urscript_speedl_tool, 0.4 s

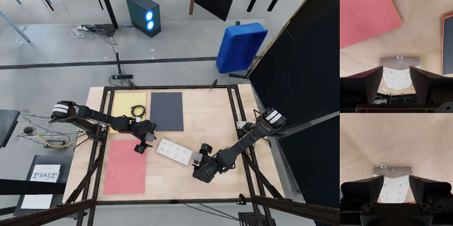R 144 875 103, -44 88 17, -38 -1 -93, 46. L -103 878 210, 53 82 -22, 40 -1 92, 45. Camera 929, 0 91 42, 100 0 0

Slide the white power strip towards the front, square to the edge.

speedl(in_tool([0.007, -0.013, 0.044, 0.00, 0.00, 0.00]), a=5) # right
rq_move(110) # right
speedl(in_tool([0.006, 0.011, 0.043, 0.02, -0.02, 0.00]), a=5) # left
rq_move(111) # left
